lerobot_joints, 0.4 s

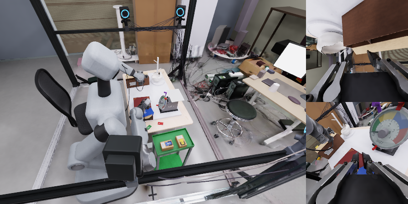R joints -32 73 -51 119 72 -14 50, 312 263 134, 48 74 -47, 60 -67 -44, 13. L joints 31 4 36 -108 65 25 68, 361 706 135, 33 81 -48, -92 40 4, 40. Camera 126 -650 1070, 17 68 -71, 97 -23 1
{"right_j1.pos": -32.4, "right_j2.pos": 72.7, "right_j3.pos": -50.8, "right_j4.pos": 118.8, "right_j5.pos": 72.3, "right_j6.pos": -14.2, "right_j7.pos": 49.6, "right_grip.pos": 13, "left_j1.pos": 30.8, "left_j2.pos": 4.1, "left_j3.pos": 35.6, "left_j4.pos": -108.4, "left_j5.pos": 65.1, "left_j6.pos": 24.9, "left_j7.pos": 68.1, "left_grip.pos": 39}

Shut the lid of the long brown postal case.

{"right_j1.pos": -32.4, "right_j2.pos": 72.7, "right_j3.pos": -50.8, "right_j4.pos": 118.8, "right_j5.pos": 72.3, "right_j6.pos": -14.2, "right_j7.pos": 49.6, "right_grip.pos": 14, "left_j1.pos": 20.9, "left_j2.pos": 23.7, "left_j3.pos": 45.4, "left_j4.pos": -114.7, "left_j5.pos": 26.0, "left_j6.pos": 32.0, "left_j7.pos": 32.1, "left_grip.pos": 29}
